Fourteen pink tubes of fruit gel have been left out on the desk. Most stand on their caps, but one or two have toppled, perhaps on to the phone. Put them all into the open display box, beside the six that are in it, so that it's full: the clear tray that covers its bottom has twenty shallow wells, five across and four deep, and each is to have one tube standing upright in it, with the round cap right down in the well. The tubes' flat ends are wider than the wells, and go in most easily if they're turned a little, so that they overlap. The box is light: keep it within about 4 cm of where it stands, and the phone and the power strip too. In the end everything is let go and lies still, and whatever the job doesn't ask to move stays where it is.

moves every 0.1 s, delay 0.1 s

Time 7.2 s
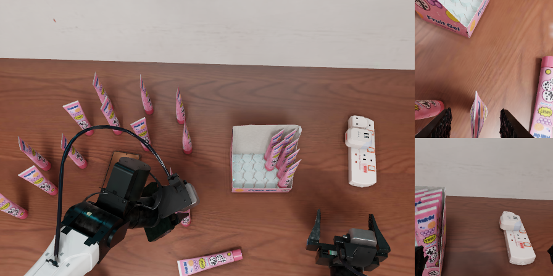C564 R572673296516506598598486485096 L490689303559577526540501408035

L500500501501500500465
L500500500500500500489
L500500500500500501495
L500500500500500501495
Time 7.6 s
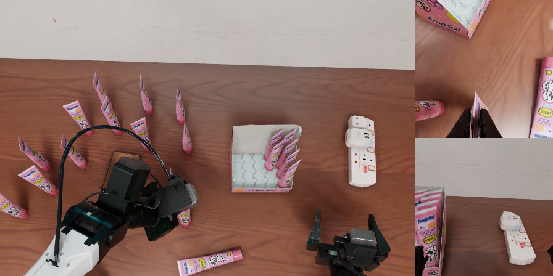C564 R572673296516506598598486485096 L490688303559576526540501408006

L500500500500500500495
L499492501
L500483501
L505470503
L510461506
L512464507
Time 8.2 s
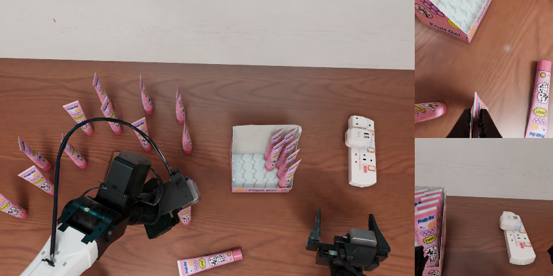C564 R572673296516506598598486485096 L491682303559577525539501408006

L510473507
L503489503499497502495
L499498501498497502495
L496502500498497502495
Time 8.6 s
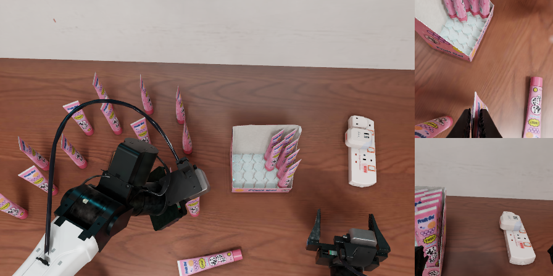C564 R572673296516506598598486485096 L495673305561575526537502407006

L496502501499497502495
L496501501499497502495
L497501501499497502495
L497501501499497501495
L497502500499497501495
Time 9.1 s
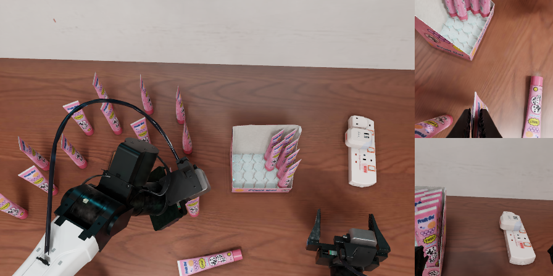C564 R572673296516506598598486485096 L495673305560575526537502407006

L497502500499497501495
L497502500499497502495
L497502500499498502495
L496502500
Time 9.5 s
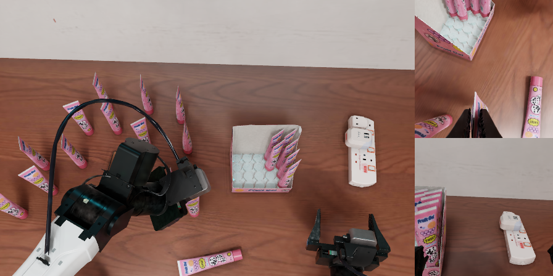C564 R572673296516506598598486485096 L495673305560576526538502407006

L496502500
L496502501499498501495
L496502501499497501495
L496502500499497501495
L496502500499498501495
L496502500
L496502500
L496502500499497501495
L496502500499497501495
L496502500
L496502500
L496502500
L497502500
L497501500
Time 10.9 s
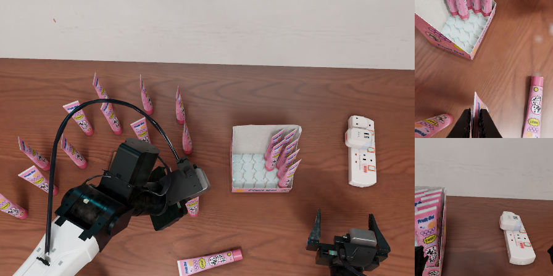C564 R572673296516506598598486485096 L495673305559576527539502408006

L498501499
L499501499
hold
L507499503
L516496507500499500495
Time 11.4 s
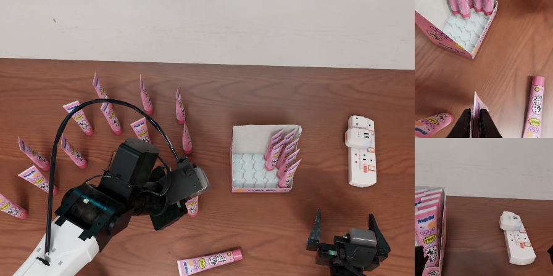C564 R572673296516506598598486485096 L495673305559576527540502408006

L529493513500498500495
L536490519501496499495
L538488522502495499495
L536489524501494499495
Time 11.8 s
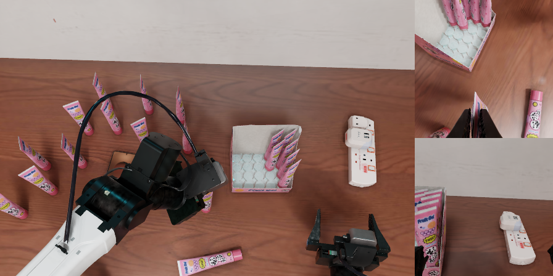C564 R572673296516506598598486485096 L504671308559576527540502408006

L535489527502494499495
L535490530502494499495
L524493521501495499495
L518494526502495499495
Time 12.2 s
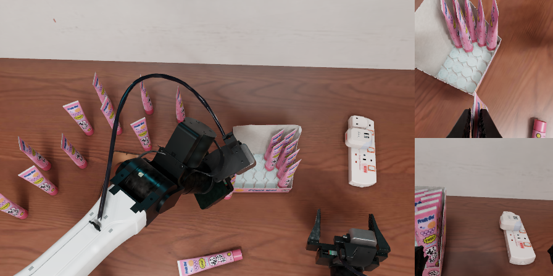C564 R572673296516506598598486485096 L516669315558576530544502410006

L516493534502495499495
L516494537502496499495
L513497539501496500495
L510498541501496500495
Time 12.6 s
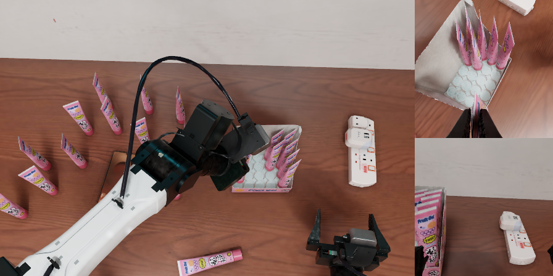C564 R572673296516506598598486485096 L523666324558574533547503412006

L506498541501495500495
L508502539501496500495
L511504534
L512505529
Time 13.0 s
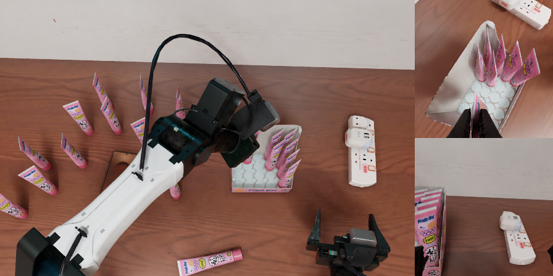C564 R572673296516506598598486485096 L528665336558573536549504413006

L509511521
L507513514
L506514510
L507511509
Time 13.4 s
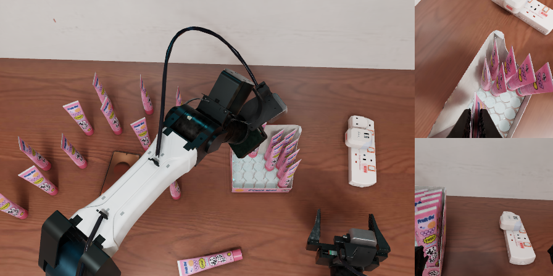C564 R572673296516506598598486485096 L531668341557574536550503413006

L506510507
L505510506
L505512505
L505515503
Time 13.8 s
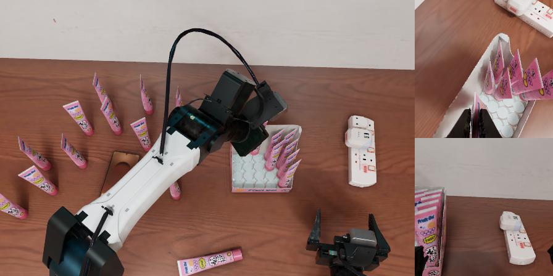C564 R572673296516506598598486485096 L532669343557573537551504414006

L505519501
L504520499
L503520498497500503495
L502519498497500503495
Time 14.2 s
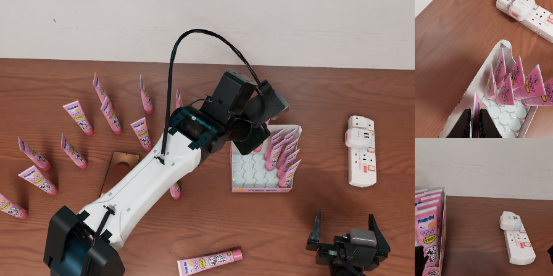C564 R572673296516506598598486485096 L533669344558572538551505414006

L501517499498500502495
L501515498
L501515498
L501514498
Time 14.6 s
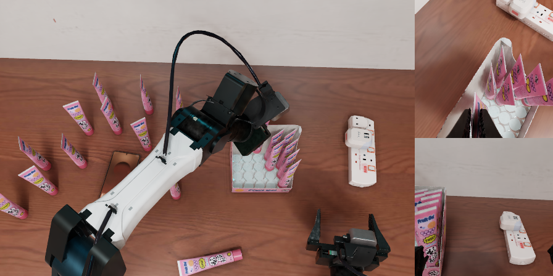C564 R572673296516506598598486485096 L533671344558572538551504414006

L501513498
L501513498
L501513498
L501513498
L501513498
L501512498
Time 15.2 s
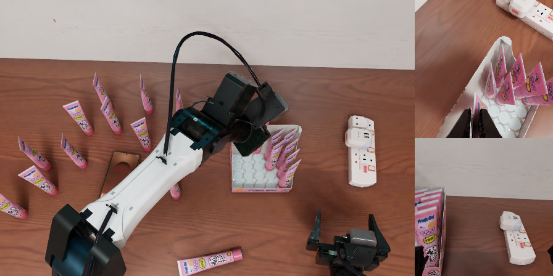C564 R572673296516507598598486485096 L533672343558572538551504414006

L501509500
L501507500
L500507500
L500507500
L501507500
L501507500
L500507500
L500507500
L501507500
L501507500
L501507500
L501507500
L501507500
L500506500
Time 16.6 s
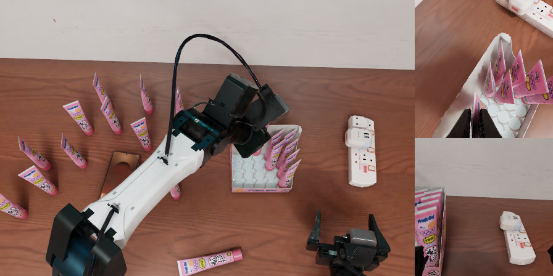C564 R572673296516507598598486485096 L534673343557573538551504414006

L500504500
L500502500
hold
hold
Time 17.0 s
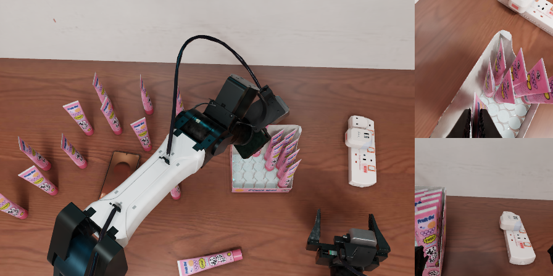C564 R572673296516507598598486485096 L534674343557573537551504414006

L501503501
L502506502
L503507501
L503509501
L503508501
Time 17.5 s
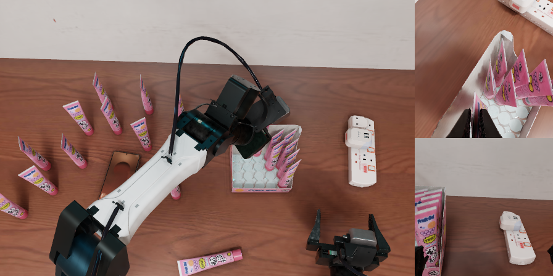C564 R572673296516507598598486485096 L535675344557573537551504414006

L503508502
L503508502
L503508502
L503507501
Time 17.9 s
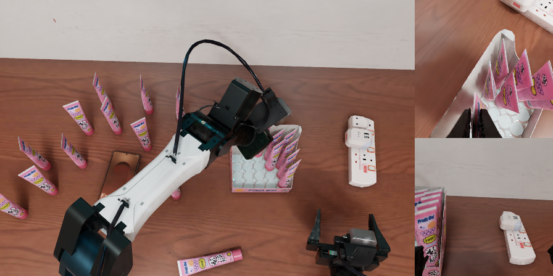C564 R572673296516507598598486485096 L536678344557573537551504414006

L502508501
L502509502499500501495
L501509502
L502508502
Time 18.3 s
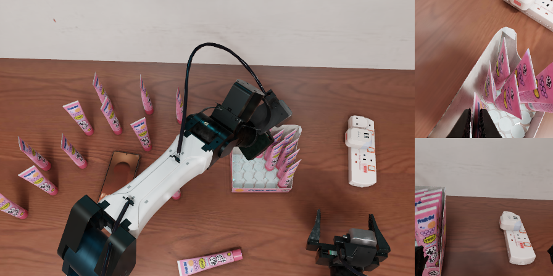C564 R572673296516507598598486485096 L537681345557574537551504414006

L502504503
L503502504
L502504503
L502506503500501500495
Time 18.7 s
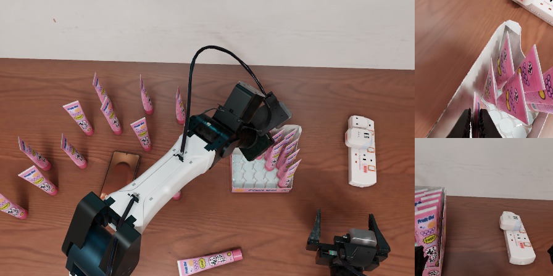C564 R572673296516507598598486485096 L537683345556574536551504414006

L502506502
L501507501499501501495
L501507501
L501506501
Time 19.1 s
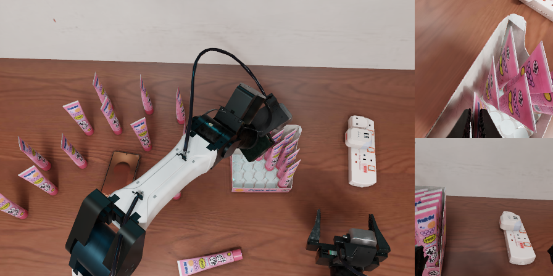C564 R572673296516507598598486485096 L538686346556575536551503414006

L501505501499500500495
L500506501499500501495
L500508501
L501511501498501501495
L500514500497501502495
L500500500500500500495
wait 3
L500501500500500500514
L500501500500500500512
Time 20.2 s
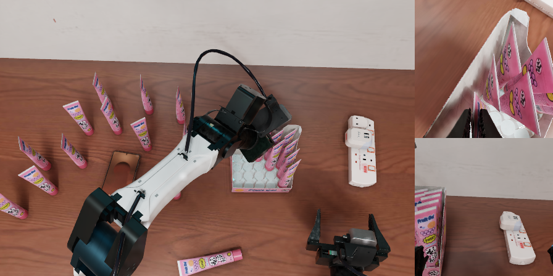C564 R572673296516507598598486485096 L538687346555575535551503414007

L500501500500500500509
L499502499
L499502499
L499502499
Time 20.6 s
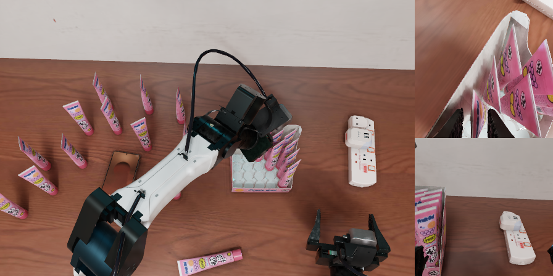C564 R572673296516507598598486485096 L538687346556575536551503414017

L495492497
L491484494
L485472491500497500500
L480457489501494499500
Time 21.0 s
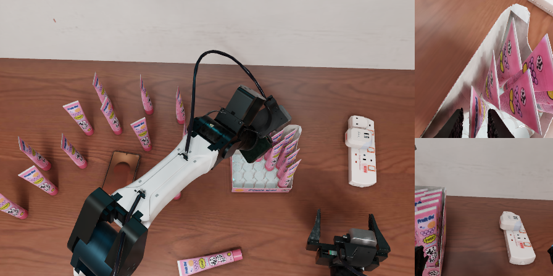C564 R572673296516507598598486485096 L537689345554577534551502414017

L476444489503486496500
L473438490505480493500
L465452486505477493517
L460467484504476494517
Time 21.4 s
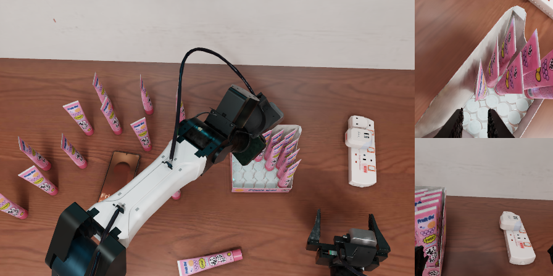C564 R572673296516507598598486485096 L530679341551576541561502421021

L466479486502481496508
L465482487502480496500
L462482486504479495500
L466481487504482496500
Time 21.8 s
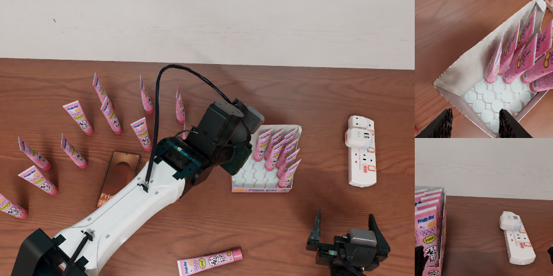C564 R572673296516507598598486485096 L520677336544574551575500434033

L464479488504480495500
L462481487504479495500
L466484488504482495500
L464482488505480495500
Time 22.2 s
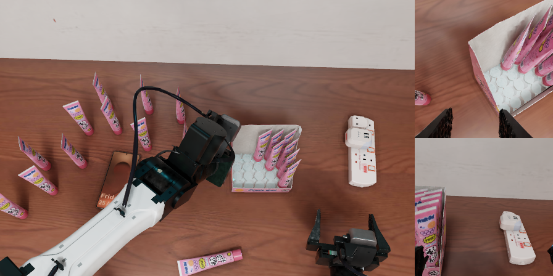C564 R572673296516507598598486485096 L509676331536573559586498449033

L460483486504479495500
L465484488504481496500
L463484488504480495500
L458487486504478495500
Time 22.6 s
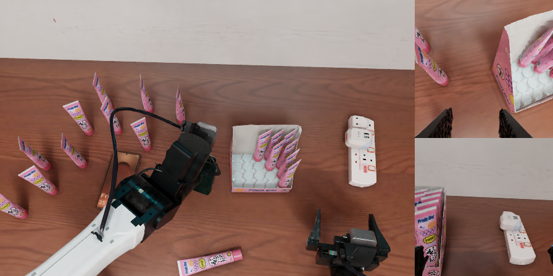C564 R572673296516507598598486485096 L499674327527570566594496465033

L463489487503481496500
L462488487504480496500
L461490486503480497500
L462492486502481497500
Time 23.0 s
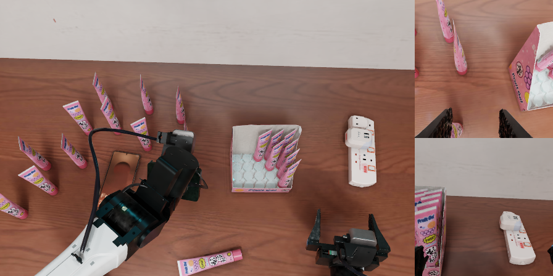C564 R572673296516507598598486485096 L489673323518568571598493482033

L471497491501485499500
L479504495500489500500
L483510496498491502500
L486508497499493502500
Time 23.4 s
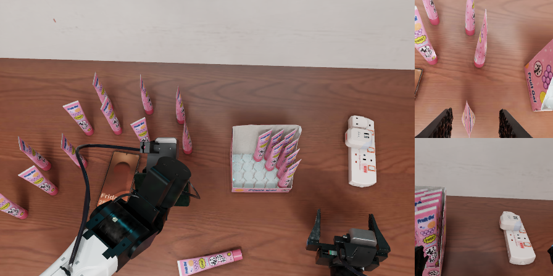C564 R572673296516507598598486485096 L483675320510569572599491495033

L490507499499495503500
L492508499498496503500
L494509500498497503500
L495508500498498503500
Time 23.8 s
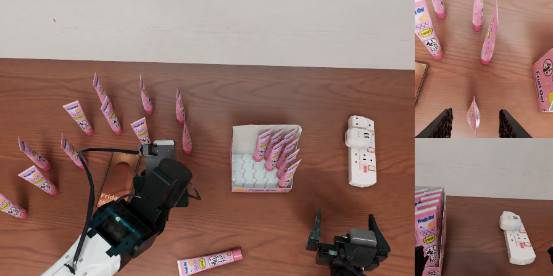C564 R572673296516507598598486485096 L482677320506570571600493498033

L495508501498498503500
L496507500498499503500
L495503500
L495500500
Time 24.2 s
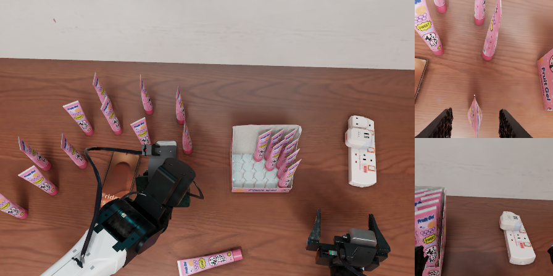C564 R572673296516507598598486485096 L482680320505572569600495499033

L495499500
L495498500
L495499500
L495498500
L495498500
L495499500
L495499500
L495499500
L495499500
L495498500
L496498500
L496499500
L497498499
L497499499
L496499499
L496499500
L496499500
L497499499
L497499499
L497499499
L496499499
L496499500
L496499500
L497499499
L497499499
L497499499
L497499499
L497499499
L496499499
L497506499498499502500
L499513499496500503500
L499519499494500505500
L499521499494500505500
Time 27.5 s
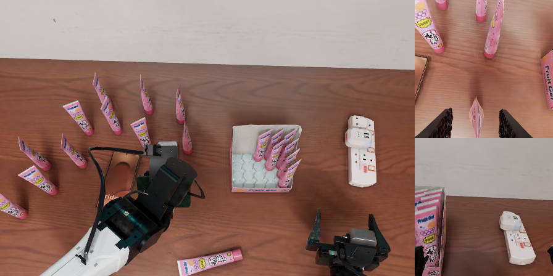C564 R572673296516507598598486485096 L482683320503574568600497499033

L499516500495500504500
L498512500497500503500
L498506500
L499503500
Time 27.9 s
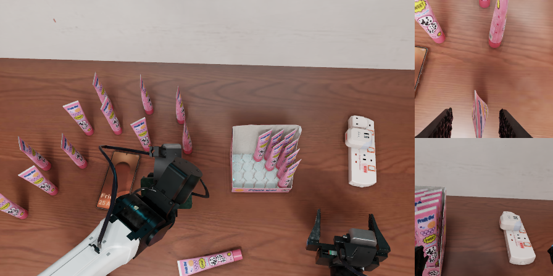C564 R572673296516507598598486485096 L481688320500577564600501500033

hold
hold
L498501500500500501467
L498501500500500501467
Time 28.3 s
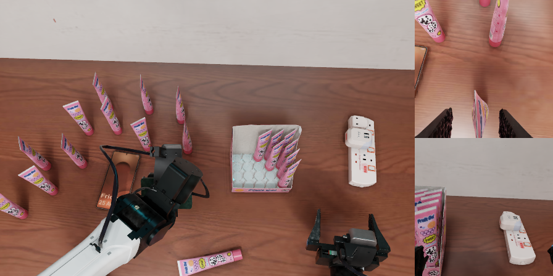C564 R572673296516507598598486485096 L481689320499577564600501500022

L499501500500500501489
L499501499499500501495
L499501500499500501495
L499501500500500500495
L500492500
L500483499
L506468499
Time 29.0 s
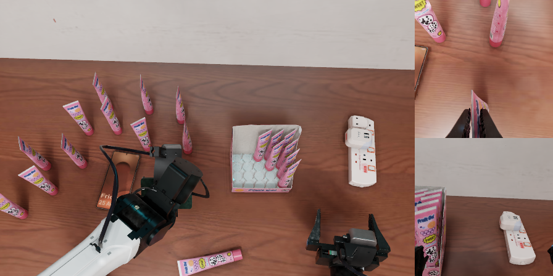C564 R572673296516507598598486485096 L481689320499578563600502500006

L514453502
L521448507505500496495
L521453508506499496495
L512471505504499497495
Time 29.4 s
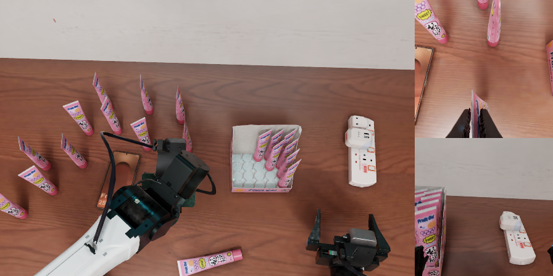C564 R572673296516507598598486485096 L484679319498579561600504498006

L507483505503499498495
L504487504503499498495
L504487504503499498495
L504487504503499498495
